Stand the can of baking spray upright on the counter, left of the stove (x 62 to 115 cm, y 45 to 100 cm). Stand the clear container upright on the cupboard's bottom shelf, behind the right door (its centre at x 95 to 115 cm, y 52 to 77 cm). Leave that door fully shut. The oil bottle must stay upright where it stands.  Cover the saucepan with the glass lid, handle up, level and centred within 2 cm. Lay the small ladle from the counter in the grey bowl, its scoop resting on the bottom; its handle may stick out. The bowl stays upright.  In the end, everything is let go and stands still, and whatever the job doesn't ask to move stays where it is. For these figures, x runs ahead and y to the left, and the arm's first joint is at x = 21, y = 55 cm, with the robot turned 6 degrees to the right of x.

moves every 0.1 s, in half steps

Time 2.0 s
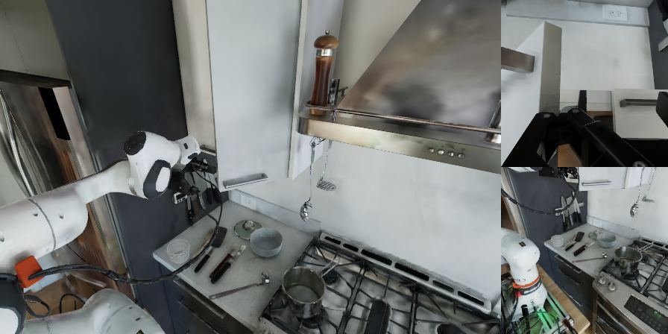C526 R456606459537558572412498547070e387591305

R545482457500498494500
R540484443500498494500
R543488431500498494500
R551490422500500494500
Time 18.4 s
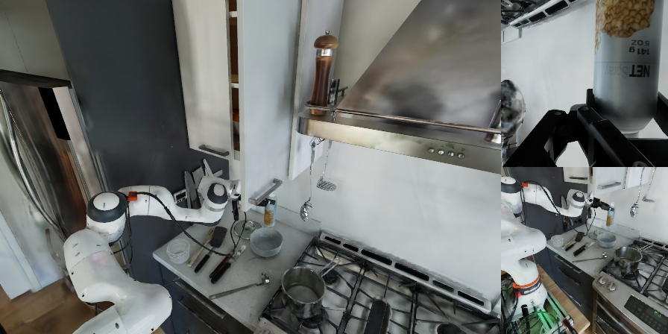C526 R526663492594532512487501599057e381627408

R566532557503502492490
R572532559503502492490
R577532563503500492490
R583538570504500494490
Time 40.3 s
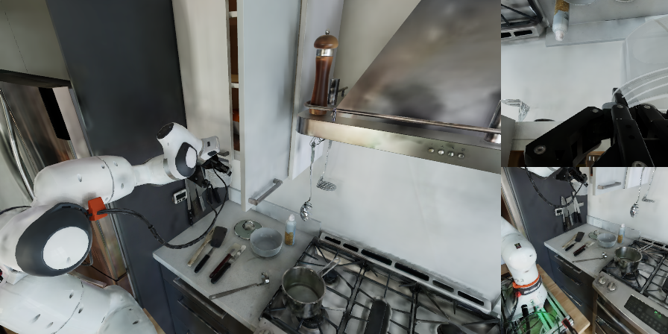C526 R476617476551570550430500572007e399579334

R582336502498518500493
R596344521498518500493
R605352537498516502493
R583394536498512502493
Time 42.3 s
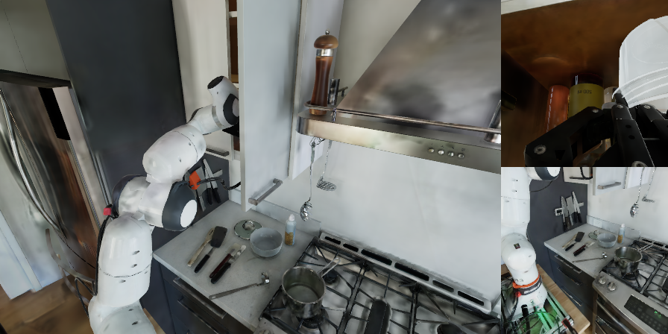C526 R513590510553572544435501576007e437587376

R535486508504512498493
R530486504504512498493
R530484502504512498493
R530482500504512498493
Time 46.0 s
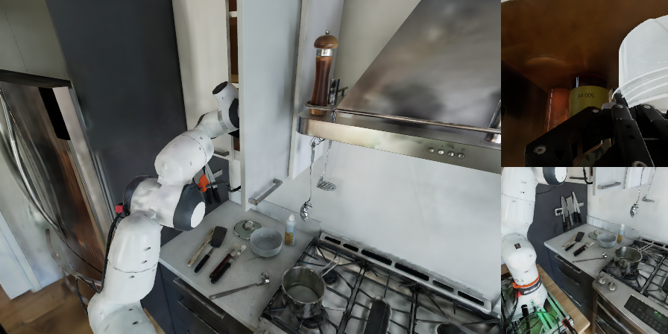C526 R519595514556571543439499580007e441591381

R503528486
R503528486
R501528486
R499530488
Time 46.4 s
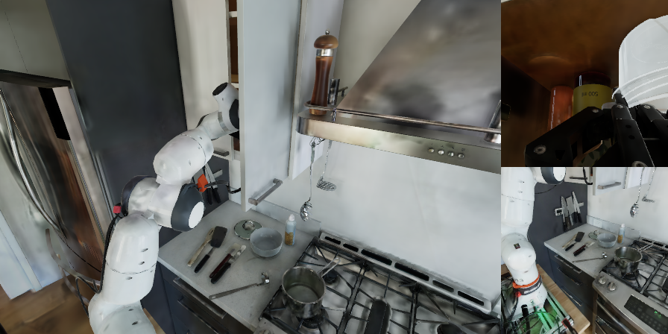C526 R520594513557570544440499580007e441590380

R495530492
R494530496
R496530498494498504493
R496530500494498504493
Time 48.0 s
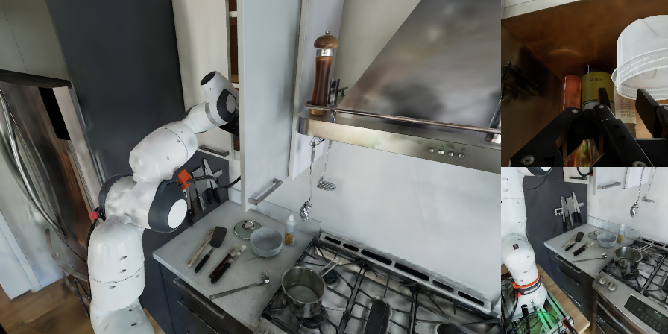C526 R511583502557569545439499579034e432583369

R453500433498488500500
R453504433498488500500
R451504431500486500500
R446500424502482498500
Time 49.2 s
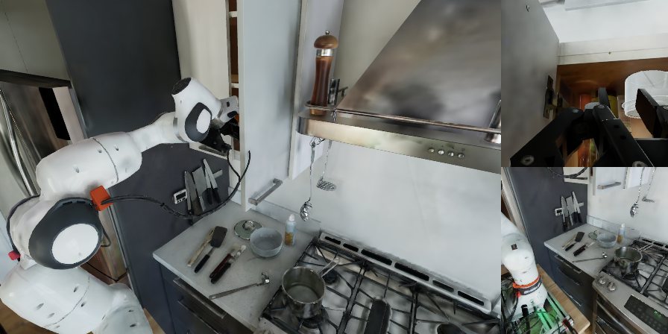C526 R495584470553568551430500572034e402578338

R447484456504482498500
R444482452504482498500
R440482450504480498500
R438480442506478498500
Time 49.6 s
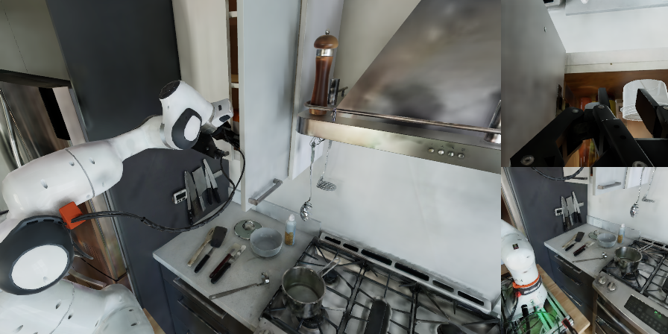C526 R489584459551567553428500569034e395580329

R447480460506480498500
R445478456506478498500
R441478454504478498500
R436478444504476498500
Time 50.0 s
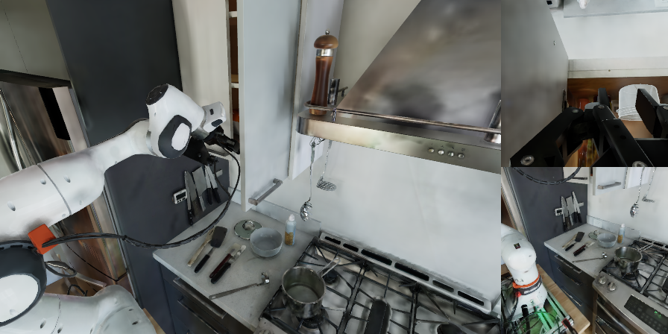C526 R484583450550566556425500567034e390584320

R445478462504478498500
R441478454502478498500
R438480448502478498500
R433480439502476498500
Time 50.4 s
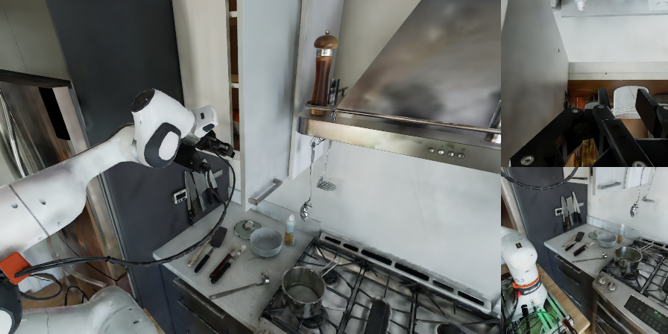C526 R478583440548563560422500563034e386590309

R443478454500478500500
R448480446500478500500
R456480439500478500500
R459482429502476500500
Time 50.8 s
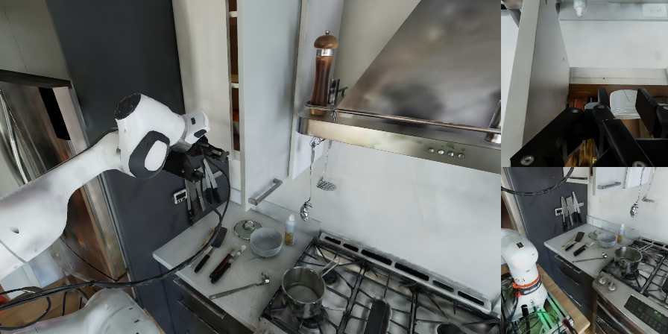C526 R474583429546563563419500559034e383596300

R483484427502478500500
R505488429502480498500
R523490432500480498500
R542492445500482498500
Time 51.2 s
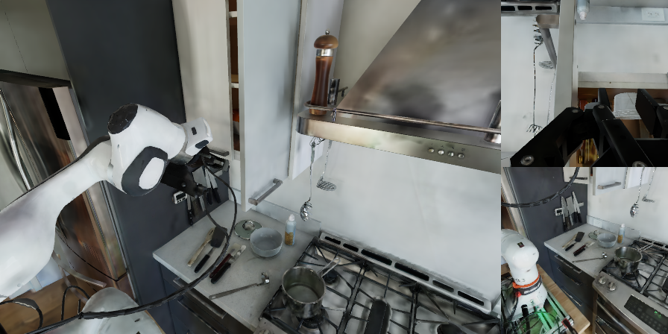C526 R477584417544561566417499556034e382603293

R553492452498484498500
R561492460498486498500
R544486477496488498500
R548484476496490496500
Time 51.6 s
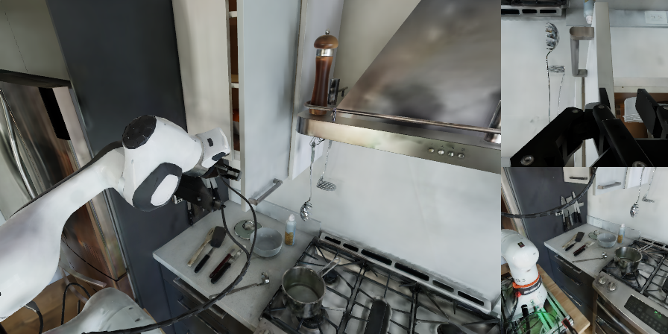C526 R486587409541562567416497555034e384604290

R558482474496490494500
R572484467496490494500
R559480478496490494500
R568482493496490494500
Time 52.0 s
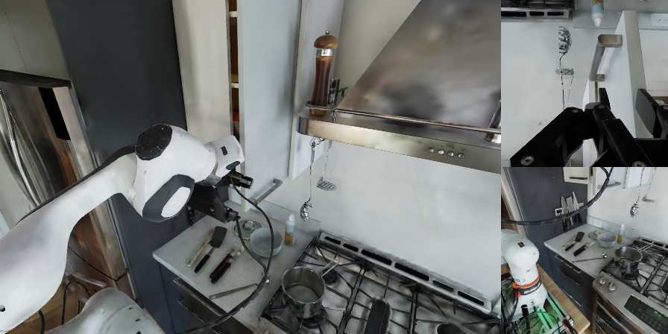C526 R494590402541562567416497554034e386604289

R579480504496492494500
R591480510496492494500
R577472515498492494500
R563466534497492492500
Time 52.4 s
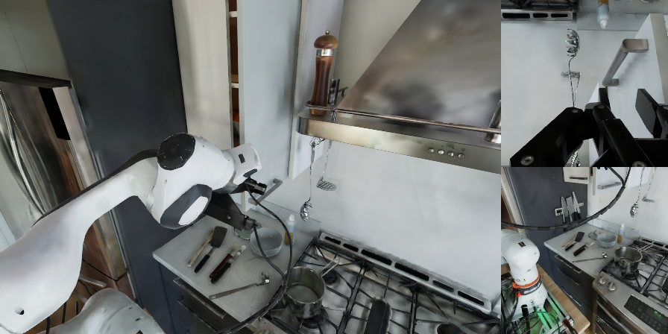C526 R502593401540562568415496553034e390601289

R550460549495494492500
R542458555495494492500
R540458553495494492500
R536458550495494492500
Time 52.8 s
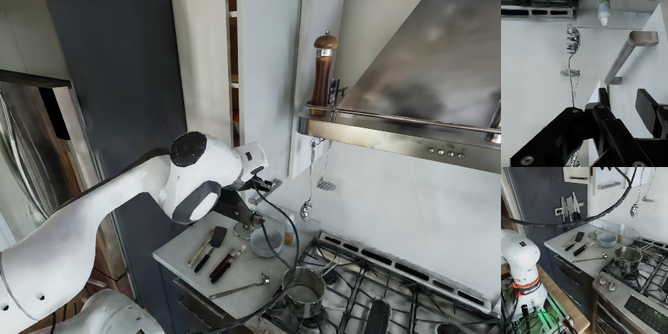C526 R505594406539562568415497553034e393598291

R533456544498496494500
R531456540498496494500
R529456540498496494500
R527456540500496494500
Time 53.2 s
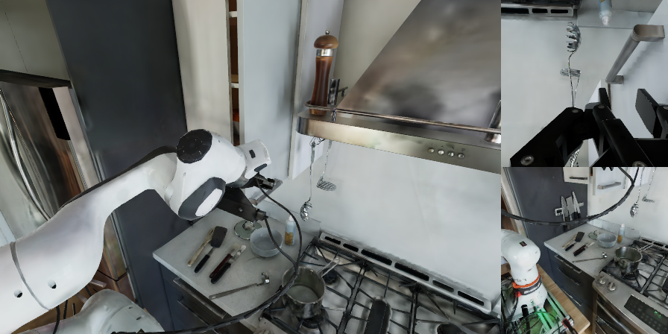C526 R507594408540563567415498553034e395596293

R527456540500496494500
R523456536500496494500
R520456531500496496500
R518454527500496496500
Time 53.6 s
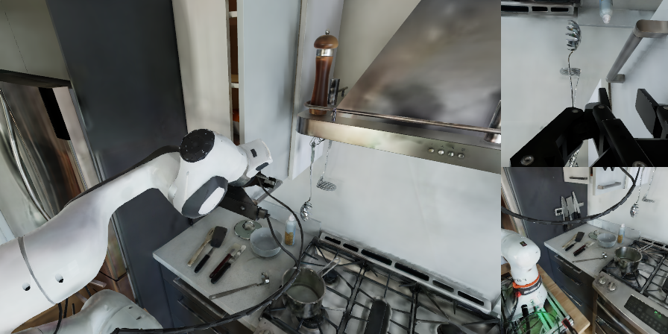C526 R508595411540562567415498553034e396595294

R518454525500496496500
R516454525500496496500
R516456525500496496500
R516458521
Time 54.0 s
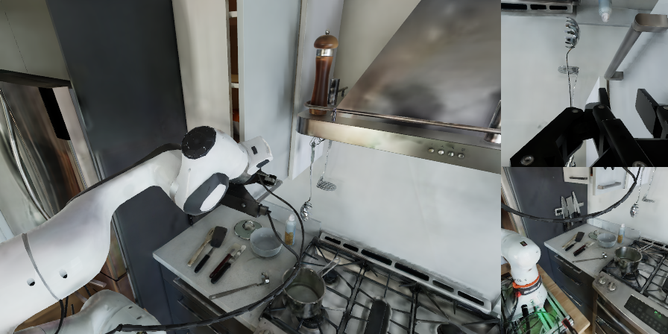C526 R509593413540562567414499552034e398594295

R517462513
R514466501
R508474493
R501484490
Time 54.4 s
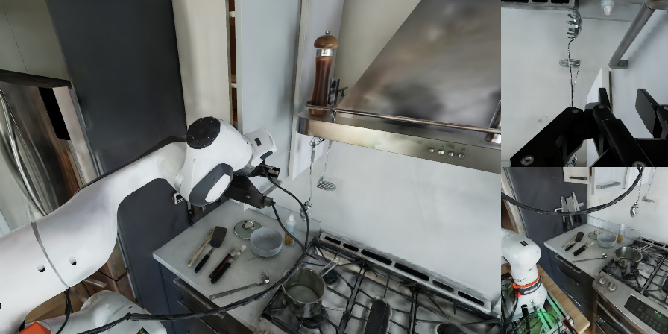C526 R511589415541562567414500552034e400591297

R495496490
R493502492
R492504495
R492504497
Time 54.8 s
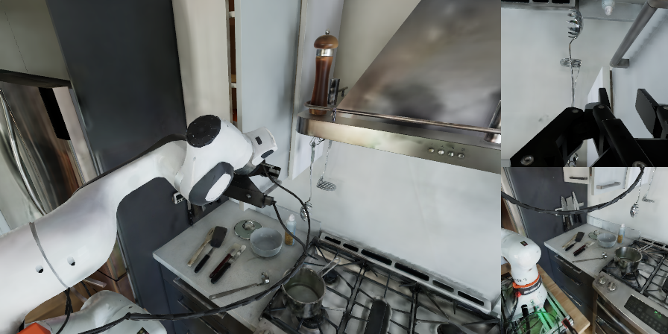C526 R511588414540562567414500552034e400591297

R494502496
R494504498
R496504500
R496506500
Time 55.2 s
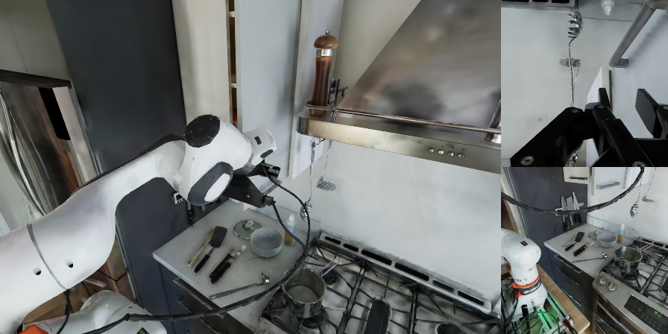C526 R511588413540562568414500551034e400592297

R496506500
R498504500
hold
hold
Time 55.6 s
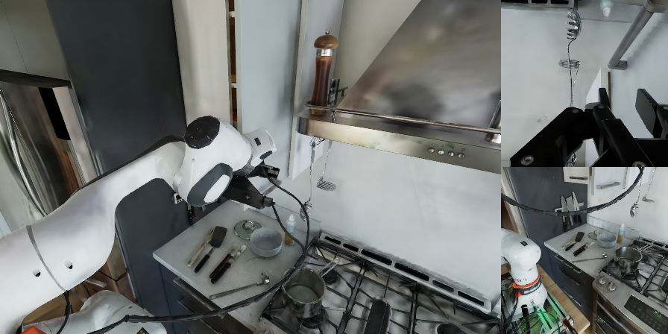C526 R510589413540562568414500551034e400592296

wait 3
R494500506
R489500511
R477498520
R466498527
R458496531
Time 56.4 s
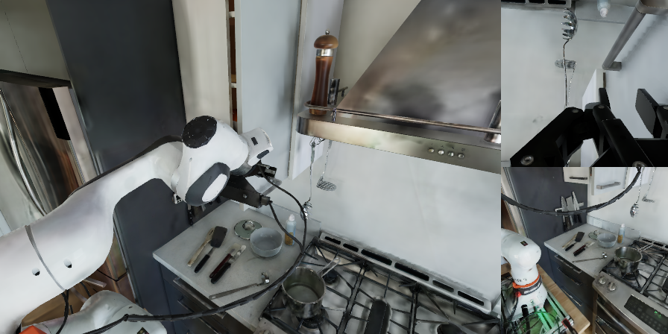C526 R508589415539562568413501550034e399592296

R456496533
R453498537
R451498540
R444500552502506502500
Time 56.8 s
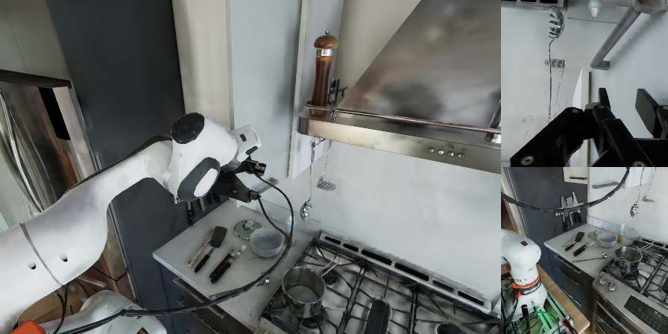C526 R500589421538563568413501549034e398593296

R438500561502506502500
R452500552502506500500
R452500558502506500500
R454502563504508502500
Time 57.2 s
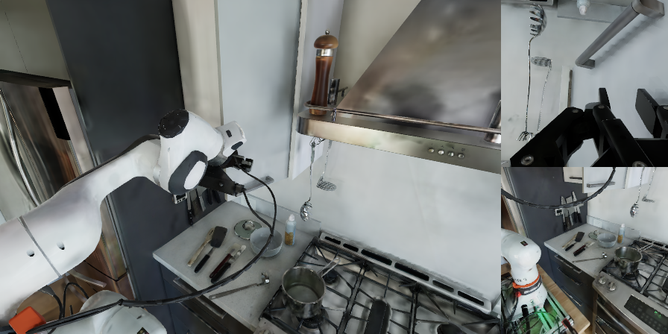C526 R491589428538562568412501548034e396592297

R457502567504508502500
R460502579502508502500
R462502587502508502500
R470502584502508502500
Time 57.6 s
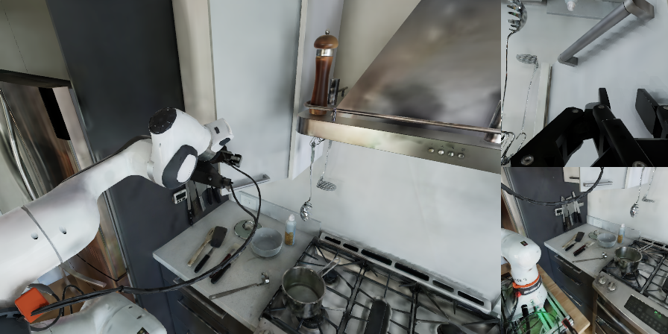C526 R484590437538562569412501548034e396591300

R475500592502508502500
R479498598500508502500
R485494595500508502500
R493492603500508502500
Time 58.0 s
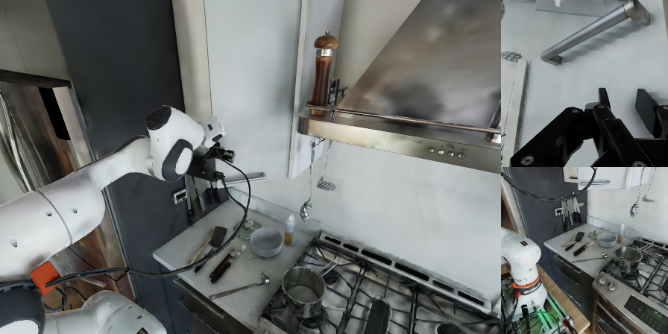C526 R477591450538562569412501548034e397587306

R502492606502508502500
R507490604502508502500
R514492607500508502500
R516492611500508500500
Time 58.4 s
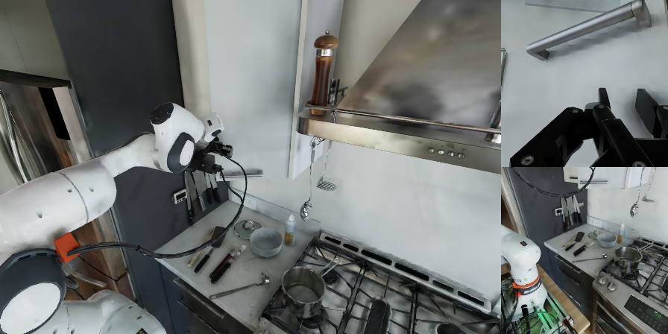C526 R475591461538562569412500548034e399583314

R518490609500508500500
R526490612500508500500
R534490614500508500500
R535490596502508498500
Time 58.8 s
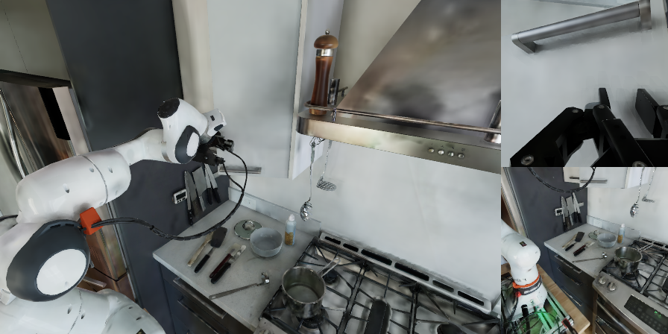C526 R475591476538563568412500548034e404579326

R541492597502506498500
R543492599502506498500
R538492579502506500500
R540490579502508500500
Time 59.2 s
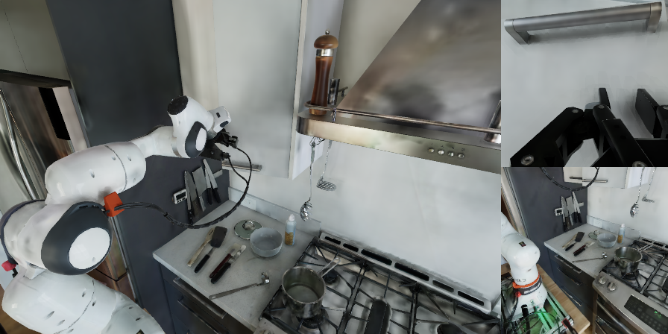C526 R478592485538562569412500548034e408577335

R541490575500508500500
R537490564500508498500
R536492560500506500500
R536496554500506500500
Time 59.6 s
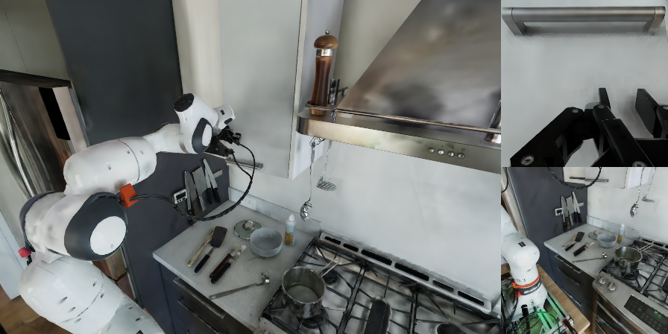C526 R481591493538562568413500548034e412577342

R534496550500506500500
R529496540500506500500
R527496536500506500500
R526496532500508500500
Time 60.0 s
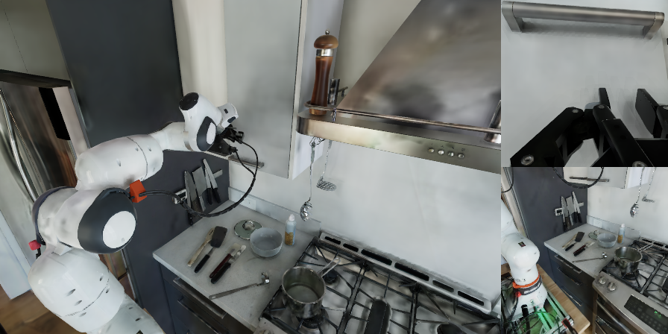C526 R483591497538562569412500548034e415577346

R526496532500508500500
R526498532500508500500
R526498532500506500500
R524500528500506500500
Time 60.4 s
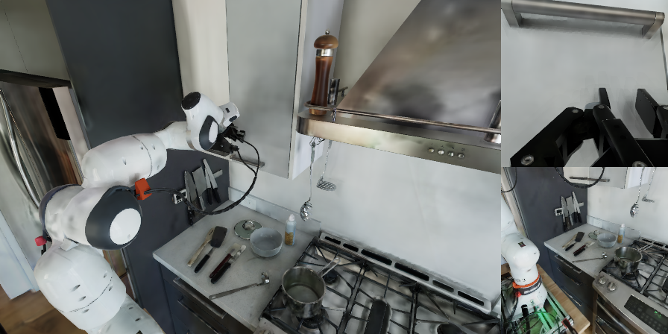C526 R485591500538562569413500549034e416577349

R522500523500506500500
R519498517500506500500
R517498515500506500500
R517498513500506500500
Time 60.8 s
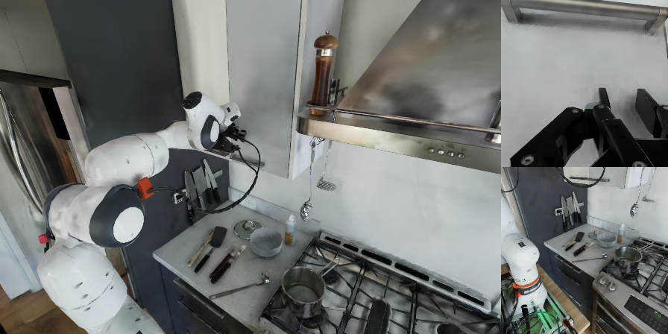C526 R486590501539562569413500549034e417577350

R513500511
R509502509
R506502506
R506502506
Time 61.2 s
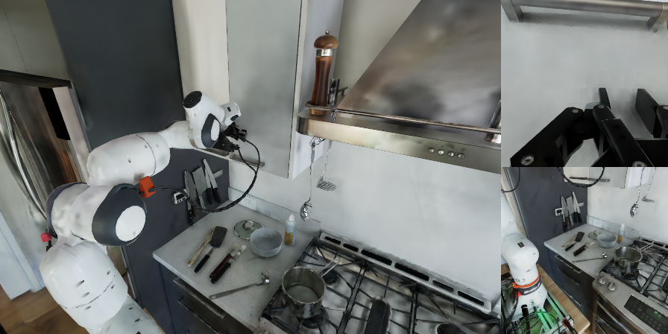C526 R487590502540562568414500551034e417577351

R506502506
R506502506
R491512485500500500514
R477520466500500500514
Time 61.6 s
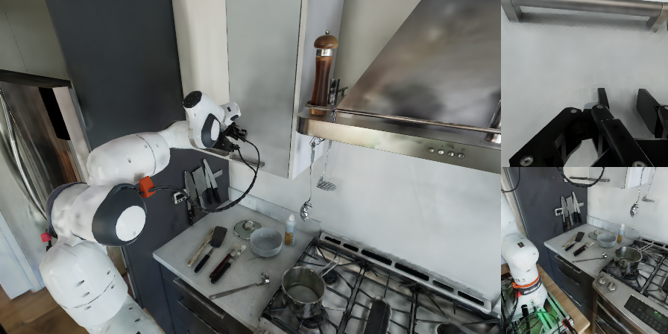C526 R487591502540562568414500551041e417577351

R462536445500502500512
R447550426
R437556410500504500500
R448546422
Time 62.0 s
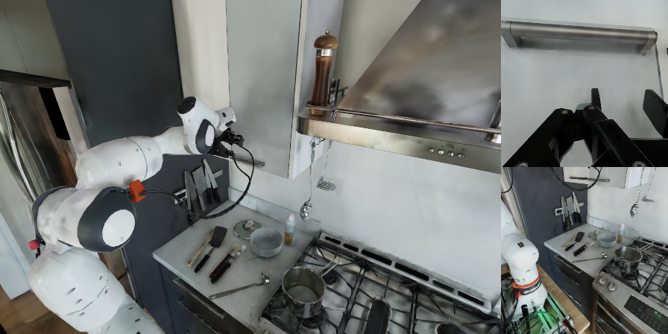C526 R481596497540563567414500552048e413577346

R460560439500508502500
R471578458500514502500
R476598474500518502500
R484578479500512502500
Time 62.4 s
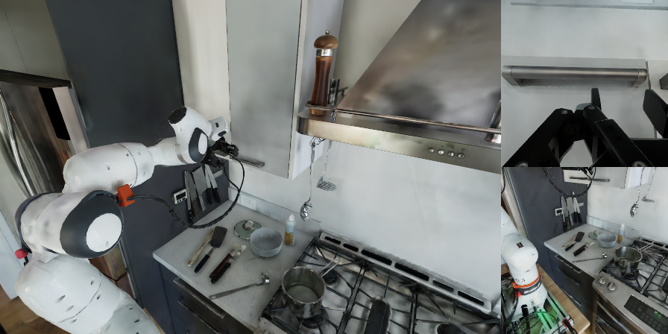C526 R477604493542565563417499556048e409577343

R489578489500514502500
R496576498500516504500
R499586508500518504500
R497570510500514504500
